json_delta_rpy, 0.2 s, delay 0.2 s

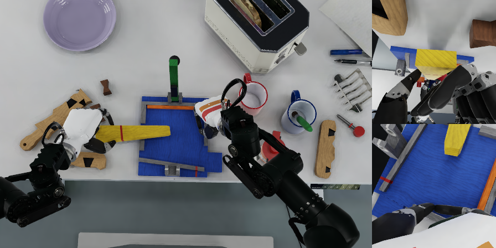R 429 -66 46, -28 40 -87, 91 39 -11, 0, tips -48 117 191, -56 143 210, -54 106 159, -75 108 152, -95 111 146. L 412 152 63, 5 -75 -65, 99 14 -8, 38, tips 34 106 189, 38 177 197, 42 129 142, 58 138 132, 77 145 123. Camera 166 -37 1260, 22 1 -97, 3 -100 0

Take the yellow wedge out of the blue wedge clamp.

{"left": {"position": {"x": 8.9, "y": 29.5, "z": 0.8}, "rotation": {"roll": -0.5, "pitch": -0.3, "yaw": 2.7}, "grip": 0.00}}
